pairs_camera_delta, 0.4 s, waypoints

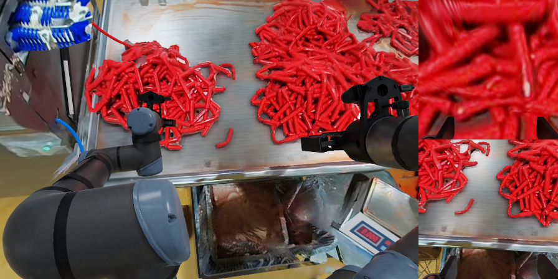R 247 -1 546, -14 -3 99, 98 -11 14, 88. L -205 -66 982, -6 -5 100, 100 4 6, 88. Camera 879, 8 -46 -88

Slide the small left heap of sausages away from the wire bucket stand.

L: position x=+1 y=-32 z=+16 rotation rx=-0.1 ry=+0.0 rz=-0.1
